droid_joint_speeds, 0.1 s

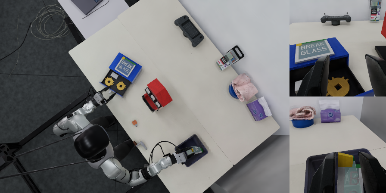R joints -17 -38 -18 -7 38 30 -10, 378 -330 158, 96 -24 -13, -25 -97 -1, 24. L joints 34 18 5 -46 -18 2 3, 226 201 141, 100 0 -2, -1 -100 -2, 40. Camera 229 -99 1504, 9 12 -99, 80 -60 0

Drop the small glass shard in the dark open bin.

[-0.01, 0.02, 0.02, 0.02, -0.02, -0.02, -0.01, 0.58, -0.07, 0.39, 0.29, 0.44, 0.06, -0.39, -0.47, 0.32]
